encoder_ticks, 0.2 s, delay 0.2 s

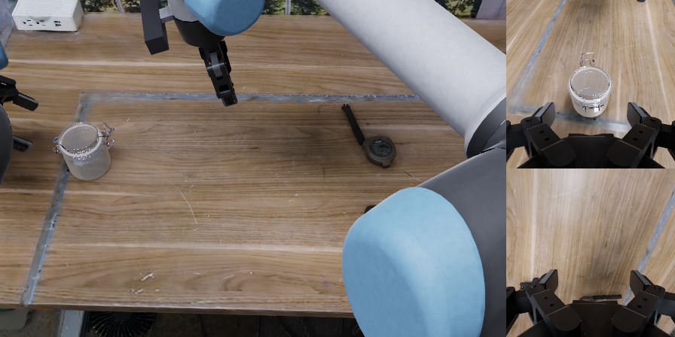R joints -150 -55 58 -90 -101 -72, 582 186 243, 5 -20 -98, 98 21 1, 85. L joints -152 -53 78 -95 -132 119, 578 529 130, 9 -71 -69, -99 -13 0, 85. Camera -35 134 869, 58 1 -81, 1 -100 0
338,1426,2709,1024,898,1232,85,323,1449,2936,967,545,3403,85

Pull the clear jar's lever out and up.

338,1426,2709,1024,898,1232,85,323,1451,2936,968,545,3404,85
